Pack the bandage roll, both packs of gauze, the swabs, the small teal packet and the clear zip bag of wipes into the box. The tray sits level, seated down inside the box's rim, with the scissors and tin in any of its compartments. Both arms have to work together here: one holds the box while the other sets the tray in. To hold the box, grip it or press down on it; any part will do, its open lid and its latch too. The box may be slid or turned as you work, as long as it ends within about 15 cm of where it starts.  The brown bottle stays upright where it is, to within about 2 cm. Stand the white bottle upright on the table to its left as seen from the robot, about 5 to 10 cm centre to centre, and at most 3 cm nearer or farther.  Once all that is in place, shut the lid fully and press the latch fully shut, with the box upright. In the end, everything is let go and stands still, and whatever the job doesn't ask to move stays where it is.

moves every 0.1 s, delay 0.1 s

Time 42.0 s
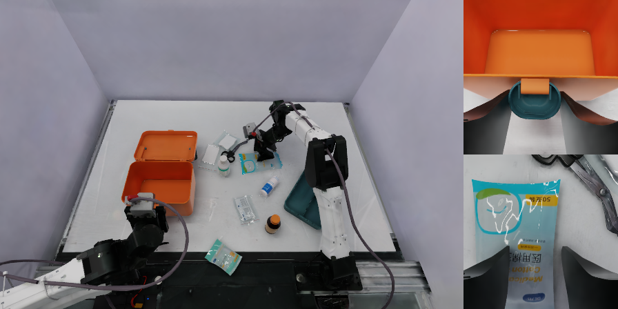C556 R526700385431570482478503597050 L447685318495534594600507503049

R500483498 L501502499
R501460498 L501502499
R501460498 L501503499
R497463501 L501502499
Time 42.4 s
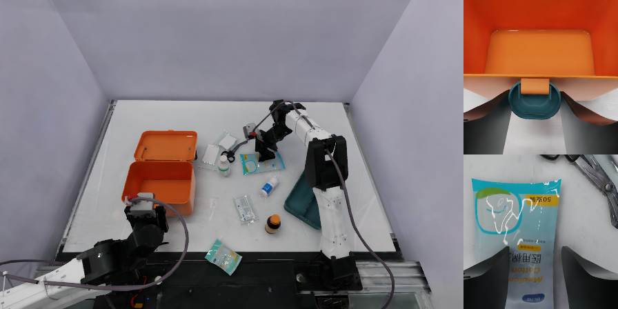C556 R527699384434573481478505597050 L447685318495534594600507503049

R495474499 L501502499
R494480499501500503500 L501502499
R493479503503500504500 L501502499
R492480504503500504500 L501502499
